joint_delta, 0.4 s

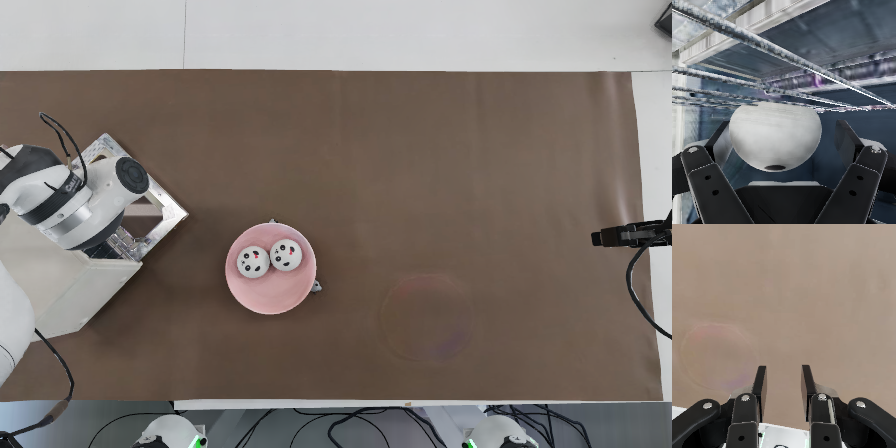R joints 74 -40 -61 -112 -26 93 17, 486 -433 309, -1 15 -99, 7 -99 -15, 29. L joints -7 23 5 -113 65 107 46, 559 653 102, -13 89 -44, -99 -14 0, 82. Camera 448 -7 879, 11 0 -99, 0 -100 0

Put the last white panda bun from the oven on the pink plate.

R500500500500500500500499 L499509500512499497502501
